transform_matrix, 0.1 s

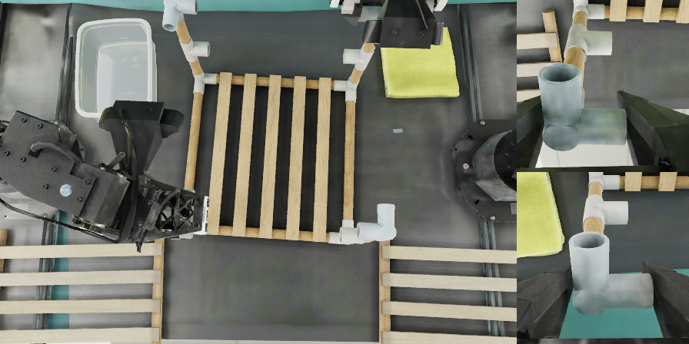R 182 -159 258, 1 0 -100, 4 100 0, 46. L -118 148 254, 0 1 -100, -4 -100 -1, 44. Camera -163 -1 811, 20 2 -98, 1 -100 -2
right matrix: -0.999 0.040 0.007 0.182 0.040 0.999 0.002 -0.159 -0.007 0.003 -1.000 0.258; gripper: 0.046
left matrix: 0.999 -0.044 0.003 -0.118 -0.044 -0.999 0.006 0.148 0.002 -0.006 -1.000 0.254; gripper: 0.044

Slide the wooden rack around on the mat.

right matrix: -1.000 0.004 -0.002 0.186 0.004 1.000 0.002 -0.153 0.002 0.002 -1.000 0.257; gripper: 0.035
left matrix: 1.000 -0.027 0.002 -0.129 -0.027 -1.000 -0.002 0.142 0.003 0.002 -1.000 0.256; gripper: 0.039
